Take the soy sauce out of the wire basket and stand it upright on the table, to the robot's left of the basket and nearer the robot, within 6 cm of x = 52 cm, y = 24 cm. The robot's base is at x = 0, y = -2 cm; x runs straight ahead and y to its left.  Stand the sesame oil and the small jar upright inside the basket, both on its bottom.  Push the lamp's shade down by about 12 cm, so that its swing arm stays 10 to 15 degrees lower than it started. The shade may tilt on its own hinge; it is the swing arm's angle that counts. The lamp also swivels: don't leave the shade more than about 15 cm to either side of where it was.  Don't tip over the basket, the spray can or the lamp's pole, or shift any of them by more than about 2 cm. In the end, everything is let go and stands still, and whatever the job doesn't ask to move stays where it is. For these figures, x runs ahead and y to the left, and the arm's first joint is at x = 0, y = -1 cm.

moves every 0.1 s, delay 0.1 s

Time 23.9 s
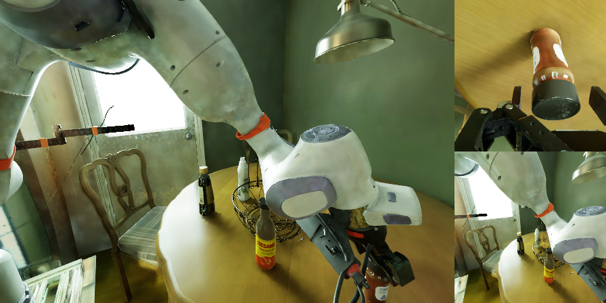C516 R578596328546589507486499599066e456476318

R500498501500500500460
R498498501500500500460
R497498501500500500460
R497498500500500500460
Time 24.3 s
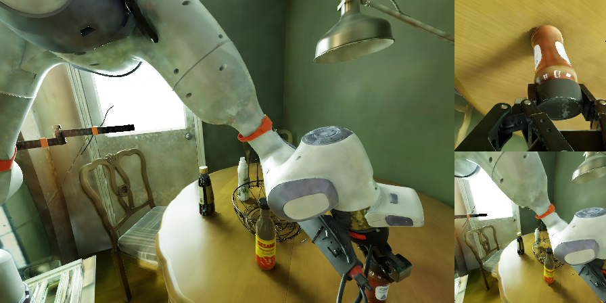C516 R579596328547588507486500599047e456477318

R497498500500500500460
R497498500
R497498500
R497498500
R497498500
R495478504
R492459507
R488438511500499501490
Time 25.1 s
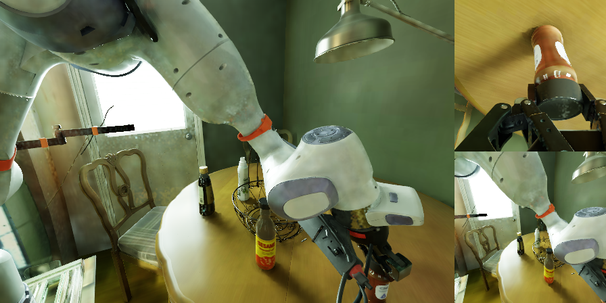C516 R580593329548588507486500599047e454474318

R483425512
R475422516500499503490
R468425519500499503490
R459438528499498503490
